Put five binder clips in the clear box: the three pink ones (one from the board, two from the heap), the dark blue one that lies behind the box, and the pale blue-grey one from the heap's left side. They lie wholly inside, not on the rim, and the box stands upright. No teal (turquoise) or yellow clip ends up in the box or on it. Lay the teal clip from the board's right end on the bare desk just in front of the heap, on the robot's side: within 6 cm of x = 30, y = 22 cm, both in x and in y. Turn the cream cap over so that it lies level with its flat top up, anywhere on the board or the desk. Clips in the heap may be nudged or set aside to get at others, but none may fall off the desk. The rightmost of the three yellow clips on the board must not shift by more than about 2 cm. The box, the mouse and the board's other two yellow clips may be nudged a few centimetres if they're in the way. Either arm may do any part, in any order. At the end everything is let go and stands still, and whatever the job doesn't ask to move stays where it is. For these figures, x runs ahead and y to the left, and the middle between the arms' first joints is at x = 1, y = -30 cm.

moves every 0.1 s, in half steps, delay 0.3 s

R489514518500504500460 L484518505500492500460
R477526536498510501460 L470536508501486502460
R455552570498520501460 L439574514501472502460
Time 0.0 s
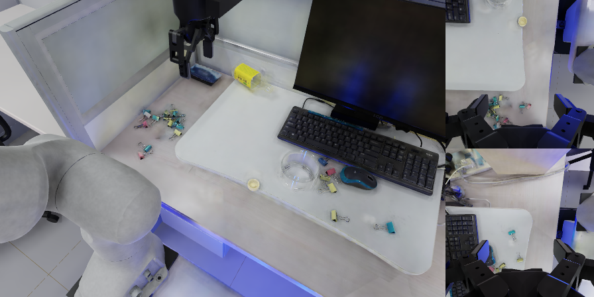C550 R617593307500600499452500412085e557524204 L485591381499600497452497412085e426523279

R433578599496526505467 L414606520502460503470
R419598619494530506483 L394630520501452506484
R415610628493534508493 L385640518501448506500
R415612632493536508500 L384642516501446506500
R416608634493536508500 L385642518501446506500
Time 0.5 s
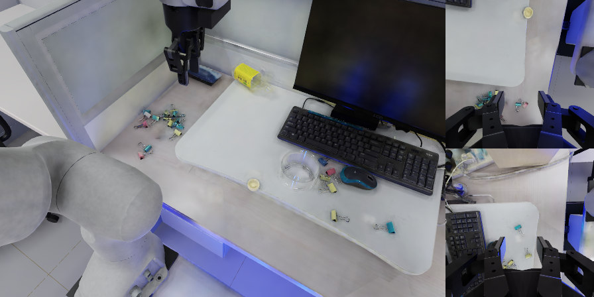C550 R611597316501600501444501417038e559522209 L478600385499600497464497407043e428523278

R417602636493536508500 L386642520501446506500
R414598640494538510500 L387646524500446507500
R413598641494538510500 L388648526498446508500
R413600641494538510500 L388650526498446508500
R416612634494538510500 L396658523495446507500
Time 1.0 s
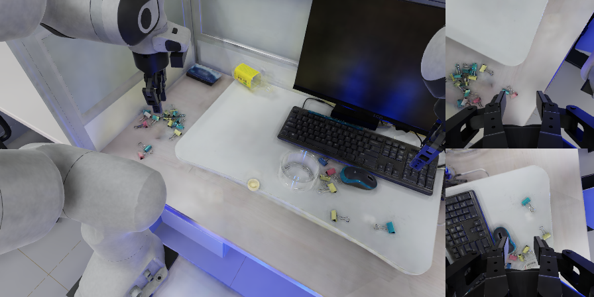C550 R596617339500600499428499431035e567516231 L456624389497600499497499400041e434522280

R424622627493536508500 L403664519495446507500
R442634599494534506500 L424666512492448507500
R454642573494530506500 L444664507492452507500
R472626544495522503500 L464642502493468504500
R485604522497512502500 L479618500493482504500
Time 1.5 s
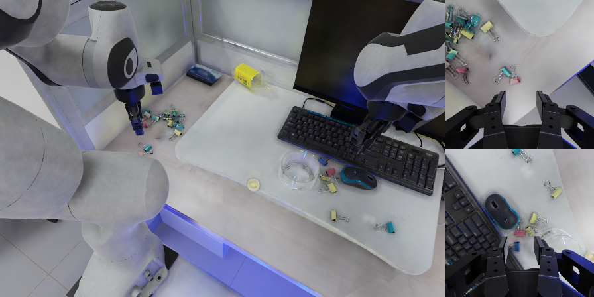C550 R580635363495600498413494450035e577517257 L437650393495600500531502405041e440516300

R495562512497506499500 L486576504495492503500
R501528509 L490542506497494502500
R502508508 L491520508
R502500508 L491508508
R502500503 L491506505
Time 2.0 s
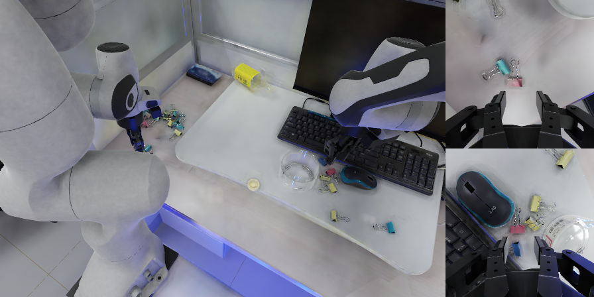C550 R575656369491600497409490460035e584524275 L432671392494600497546500411041e441516327

L492508502
L493508500
L495508499
L497508499
L498506501
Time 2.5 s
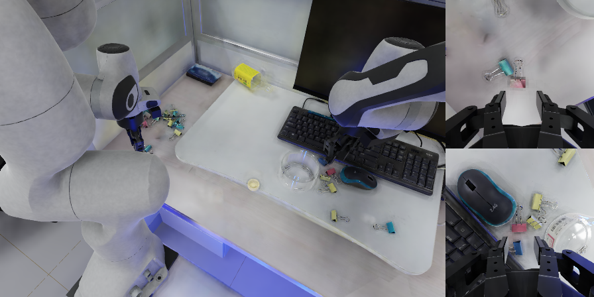C550 R575656370492600497408491461035e584524275 L431672393493600497547500412041e441517330

L501504502
hold
hold
hold
hold
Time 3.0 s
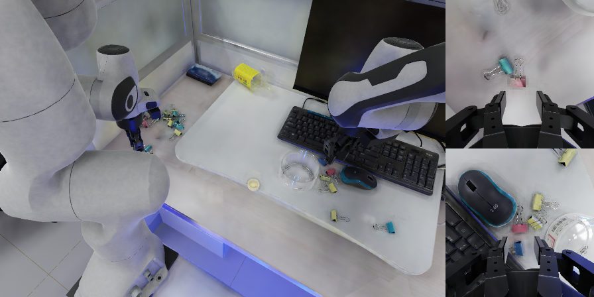C550 R576656370493600497408492461035e584525276 L431673393493600496548500412041e441517331

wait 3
R500518500505498501500 L500512504502502496500
R502534499510496506500 L500524507506502490500
R502534499512496505500 L499524503504502491500
R501538495512494505500 L499532498503506489500
R502536492512494505500 L500532496503506489500
R504524491510494506500 L500524496502506492500
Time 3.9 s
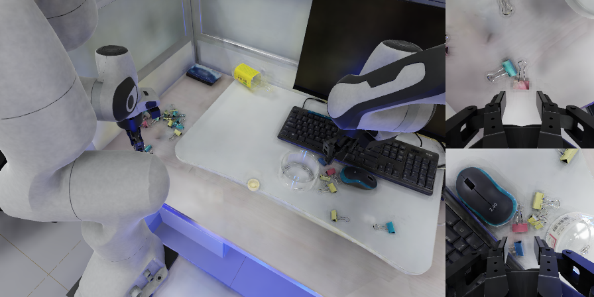C550 R575658370492600498408492461035e584525277 L431674395495600499548501412041e441518333

R504520491507496505500 L499524494501506495500
R505516493507496505500 L499522494
R504510495506496503500 L500518496
R503512494506496503500 L500518496
R505512493505498504500 L498520497
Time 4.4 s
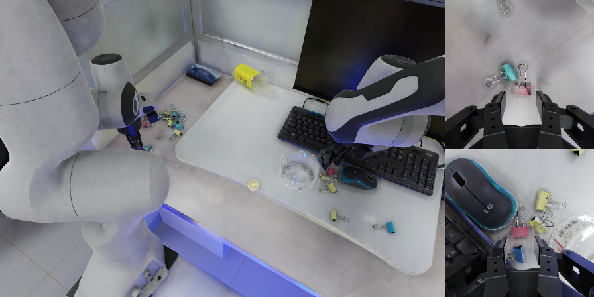C550 R575664370491600502409492459035e585527279 L431678395499600500547501412041e441520339

R505512493505498504500 L498518497
R505516493504498502500 L496514498
R503518494504496502500 L497510499
R503514494505496501500 L498506501
R504510495505496501500 L497504502
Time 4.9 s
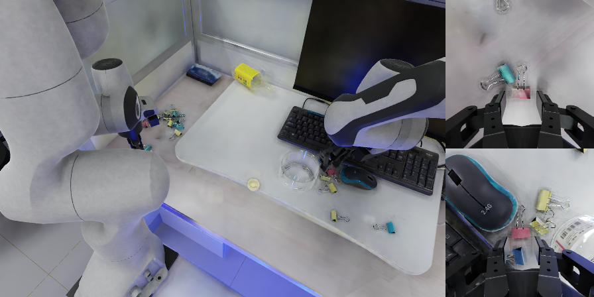C550 R575666370490599502409492459035e586528280 L431681395500600501547501412041e441521342

R504504495505496501500
R504502495505496501500
R504502495505496501500
R504502495505496501500
R504502495505496501500
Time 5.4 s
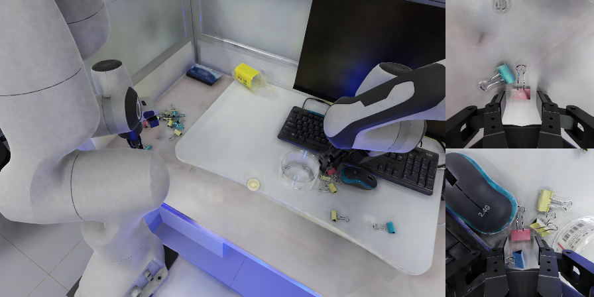C550 R574667370489599502409491459035e586528281 L431682395500600501546500411041e440521344

R504502495505496501500
R504502495505496501500
R505502493
R503502494
R504500491
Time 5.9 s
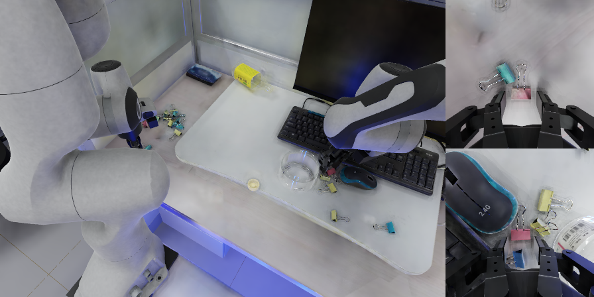C550 R575667371490599503409492459035e586528281 L430682395500600500545500411041e440522344

R505500488
R505498488
R505498488
R502498487
R502498487
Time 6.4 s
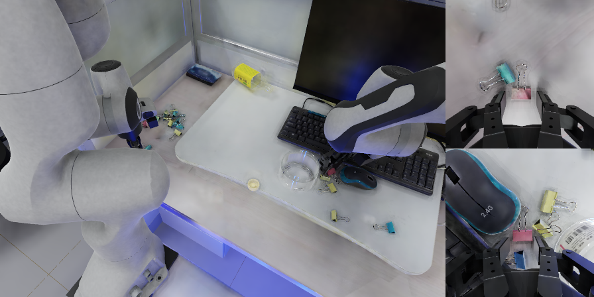C550 R575668371490599505410493457035e586528281 L430682395500600500545500411041e440522344

R502498487
R502498487
R502496487
R501496490
R499496491
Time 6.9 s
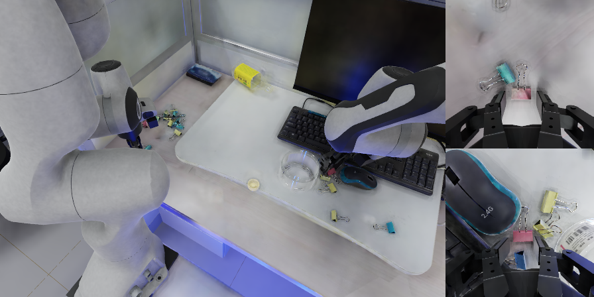C550 R575668371489599505410492457035e587528281 L430682395500600500545500411041e440522344

R498494492
R497496495
R498496497
hold
hold
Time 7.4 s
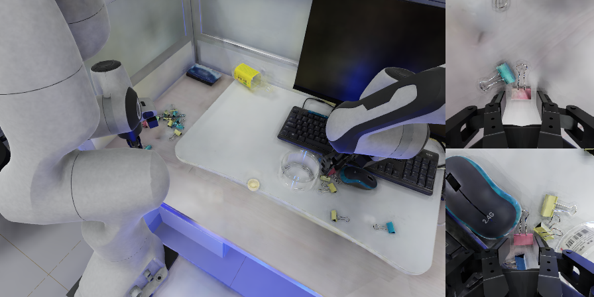C550 R576668370489599505410492458035e587528281 L430682395500600500545500411041e440522344

hold
hold
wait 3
R501504502498500501465 L502498499500500500460
R501504502498500501465 L502498499500500500460
R501504502498500501467 L502498499500500500460
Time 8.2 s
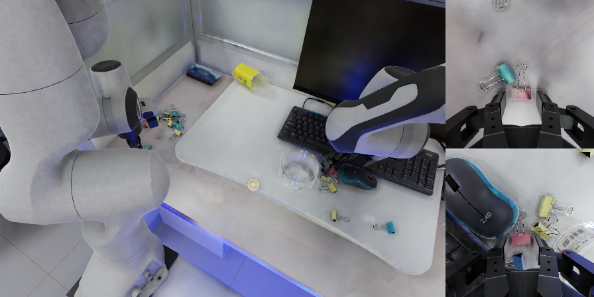C550 R575667369489599505410492458035e586528280 L430682395500600500545500411041e440522344

R497504502500500500476 L503502494497500499473
R495504503500500500476 L504502491497500499475
R495504503500500500476 L504502491497500499475
R495504503 L504502491497500499475
R495504503 L504502491
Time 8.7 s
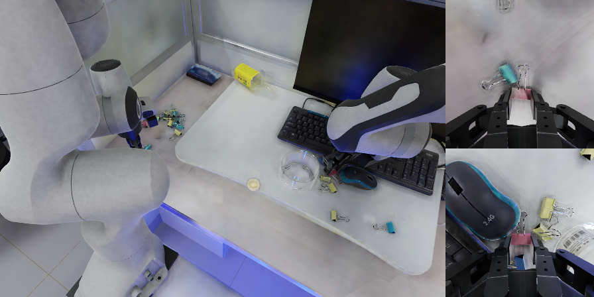C550 R576667369489599504410492458024e586527280 L430682396500600501546501411025e440521344

R495504503 L504502491
R495504503 L504502491
R495504503 L504502491
R495504503 L504502491
R495504503 L504502491
R495504503 L504502491
R496504505 L504502491
R496504505 L504502491
R496504505 L504502491
R496504505 L504502491
R496504505 L504502491
R496500505500504500490 L504488491
R494496506500510500490 L506474490
R492494509500524500490 L507462489
R491492512500538500490 L506448494
R493476511500532500490 L504438500
R496458509502522499490 L504430502505500504490
R502426511506510499490 L504428500505500504490
R506396510511504498490 L504430500506500506490
R506368510520498498490 L506432499507500505490
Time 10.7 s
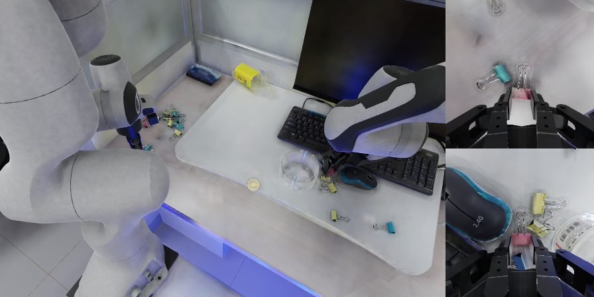C550 R574667369489599504405490470024e585527279 L431678394501600497544497410025e441519339

R504352507525492499490 L508434498506500506490
R484358496528488500490 L511436496506500506490
R468372484528486500490 L514436496506500506490
R440408477529484497490 L519438496506500506490
R420438474529484497490 L520440495506502506490
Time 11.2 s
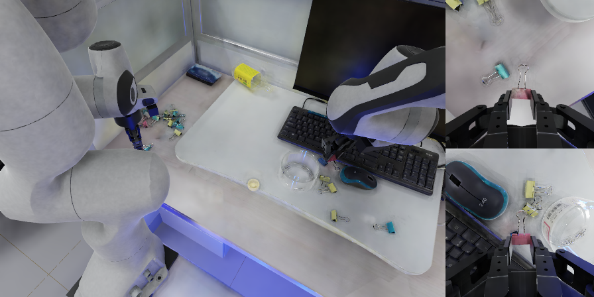C550 R573653372486598511405490469024e581522271 L433669393500600497542497409024e442516326

R405464476531486498490 L522442494507502508490
R400478479531486498490 L524444493507502508490
R419504484530486499490 L526448492507500508490
R444526491530486499490 L527450491507500508490
R476538498521490497490 L527452491507500508490
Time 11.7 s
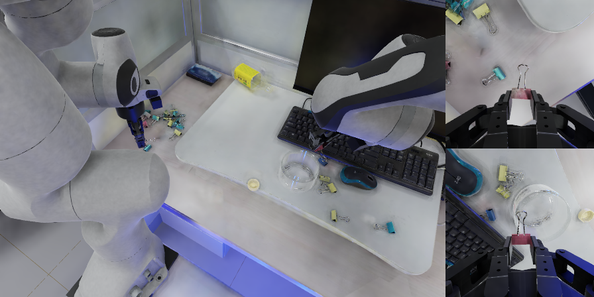C550 R557641369482595525409493459024e574517259 L437661392499600496539497408024e443515315

R497548506516496495490 L530456492507500508490
R504550514510498497490 L532458491507500508490
R504550519508500498490 L534462492507500508490
R502548520506500499490 L534464492507500508490
R501544522507500500490 L536468491508500507490
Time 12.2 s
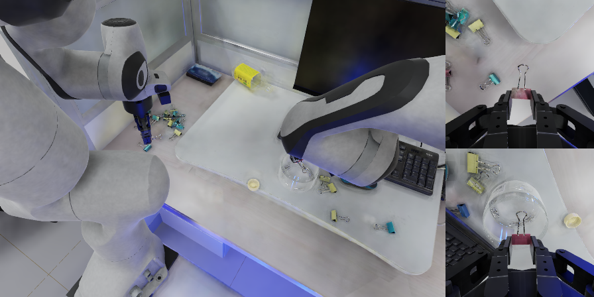C550 R548648365480592534412499453024e571518261 L443656390496600496536497407024e444515306

R499526526507500500490 L536470491508500507490
R501508530507500500490 L538472490507498505490
R503492533507502500490 L538474490507498505490
R503484533507502500490 L539474491507498505490
R504482530507500500514 L541476490507498505490
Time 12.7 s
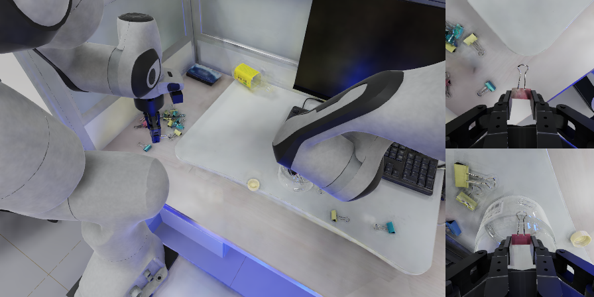C550 R548658363481592534412500452024e574522270 L449653389494600496533498406024e445515301

R503482529507500500506 L541476490507498505490
R502486524505500501506 L541476490507498505490
R502490515 L540476493507498505490
R501474506 L540474493506498503490
R498454501 L541474495506498503490
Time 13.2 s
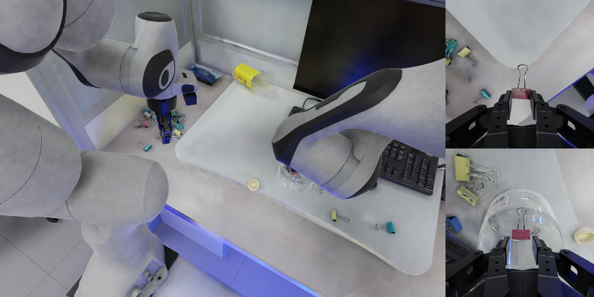C550 R548658366480591536412500452031e574522272 L458651386491599496530499404024e445516297

R500422496499494498500 L542472497506498503490
R504390491498488497500 L543472498507498505490
R526378478497472490500 L543470498507498505490
R547380461496456486500 L544472500506498503490
R576412447496444481500 L544472500506498503490
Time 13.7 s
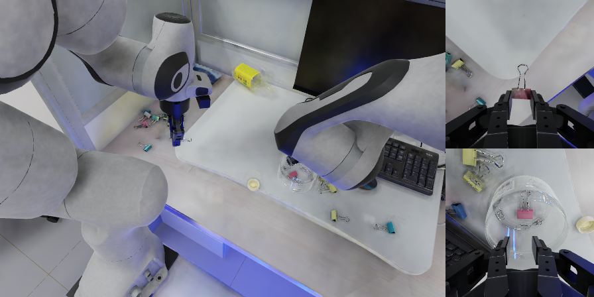C550 R548653369479590537413500450030e574521269 L466650383489599496527499404024e445516295

R598444438495438480500 L542472501506498503490
R612474435492436479500 L544472500506498503490
R617492430491436477500 L546472499506498503490
R615498431491436477500 L566470494506498506490
R609496432492436479500 L584468489504500507490
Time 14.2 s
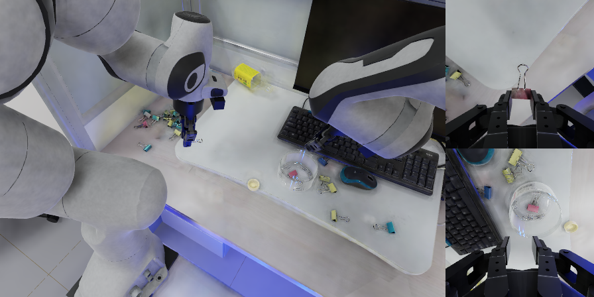C550 R557636367474592530433505426030e571516253 L474648381487599496523499403024e445516295

R605490434491436480500 L621462481505506509490
R604484435491434480500 L648462477504508511490
R605482437492434479500 L669462472503510512490
R607482438493436481500 L679468470500510512490
R606484436492436479500 L683472473497510511490
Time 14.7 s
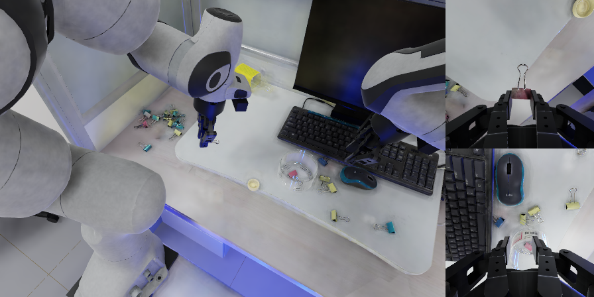C550 R578638358476596516470509405030e574516250 L487644377482598498519501402024e446516294

R608484435491436480500 L681476478495510512490
R606484436491436480500 L680478484495510512490
R606484436491436480500 L680478488496510514490
R598486441492442482500 L664508493496510514490
R586486445490448483500 L648536495498508513490
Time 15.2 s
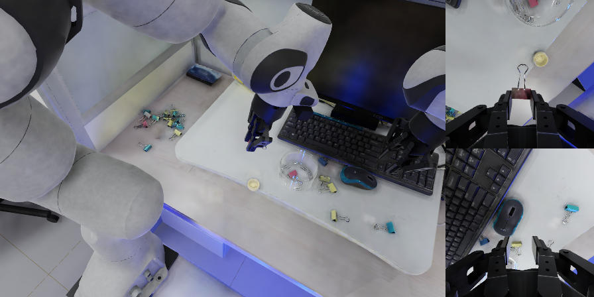C550 R598637350482598505514508401030e577515250 L519636367475597500507502400024e453516302

R557488458492466486500 L601564506499506510490
R532490468492482491500 L560578516498502508490
R514490473493492492500 L528576525501498506490
R509492476493496495500 L515566530504496502490
R508492477493498495500 L516558532509496499490
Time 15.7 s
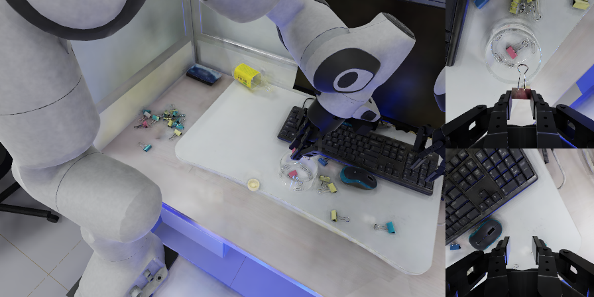C550 R614636344489599500546505411030e579515249 L543639360468595500496499400024e466518323

R508492477493500495500 L517552529511496498490
R507490480495500496500 L518552527511496498490
R504490486 L518556524510496497490
R499492491 L517542525510494497490
R496494493 L515528526510494497490
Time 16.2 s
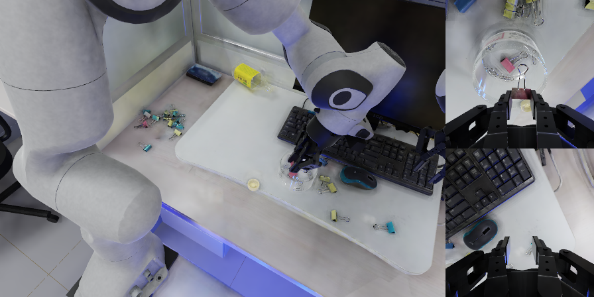C550 R615636342491600497549502413030e579515249 L544651360465594498495496400024e472523335

R494498497 L514514529510494497490
R494502497 L514504529511496496490
R495504496 L517502529511496496490
R497504495 L513500522510496497490
R500504496 L511502515506498499490
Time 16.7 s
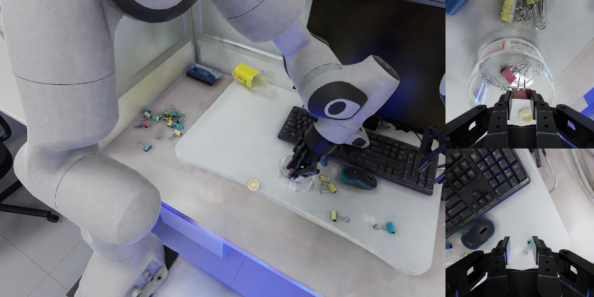C550 R616634341492600496548501412030e579515248 L544657360465594497496495400024e475525338

L507502508
L504504502
L502504499
R502500503
R502500503
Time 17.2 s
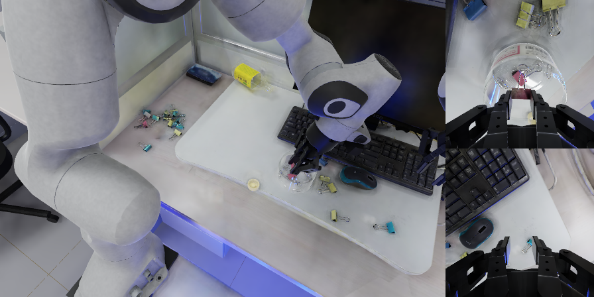C550 R615635340491600496548500412030e578515247 L546657364466594502497501400024e475526338

hold
hold
hold
hold
L498498501500500500514
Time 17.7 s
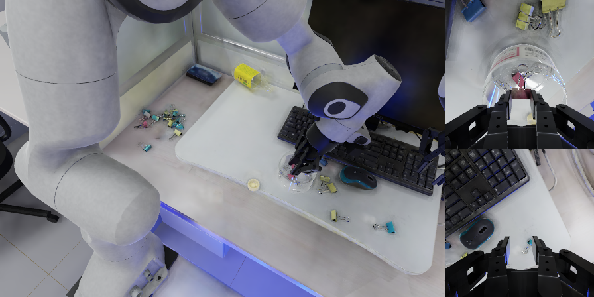C550 R615635340492600496548501412030e578515247 L546658364466594501497500400024e475526339

L498498501500500500507
L498498501500500500507
hold
L498472501
L498448501
L487404505
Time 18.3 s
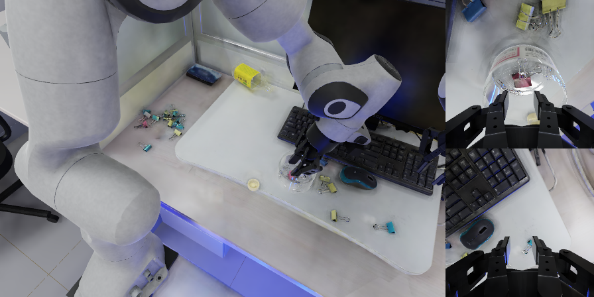C550 R615635341492600496548501412030e578515247 L546658364466594501497500400033e475526339

L473364509499498503500
L427382533498496504500
L384416560497494506500
R481504515499498498509 L349466578495492507500
R464506530501496497509 L330506585493492508500
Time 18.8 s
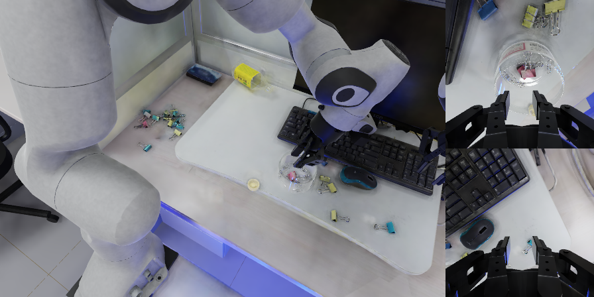C550 R615635340492600496548501412030e578515247 L547648366465594501499501400031e473524336

R439512549501492497508 L328526581491490508500
R421516564501492497500 L334532577492492507500
R413522573501490497500 L341528581497494506500
R413526581501490497500 L344522581499496505500
R416526586499490498500 L346520582499496505500
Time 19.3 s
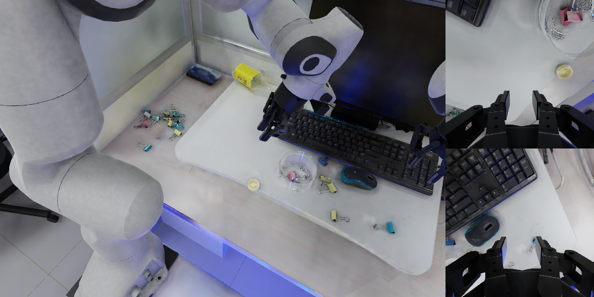C550 R612635343493600497550501413039e578515247 L525643382460592498506501400031e465519330

R418528589499492498500 L346518582499496505500
R419528591499492498500 L349520583497496506500
R419528591500492500500 L352524583497494506500
R417530592498492501500 L356530583496494505500
R416532590498492501500 L360538586494494506500
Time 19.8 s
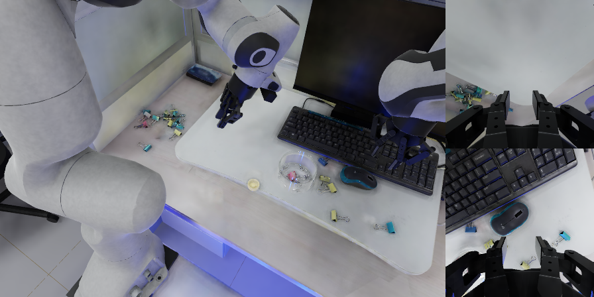C550 R593637355497600499557501418039e577516254 L493649402455589494514501401031e459520335

R421548587500492500500 L361542587492494507500
R425564583500492500500 L364542593491494505500
R442588568500492500500 L368554591493494504500
R456606556497492499500 L367564586493494504500
R473606541 L378582561493494504500
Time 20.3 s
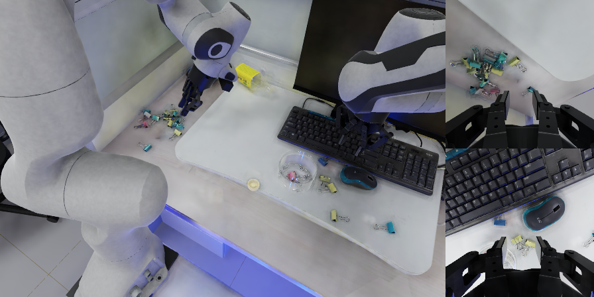C550 R578641368499600501563501422039e578519265 L464653419450586492520502402031e455522343

R484598532 L391596540493494504500
R494566526 L422592517494498501500
R500538523 L445582504
R501516522 L473552502
R500508521 L489524502
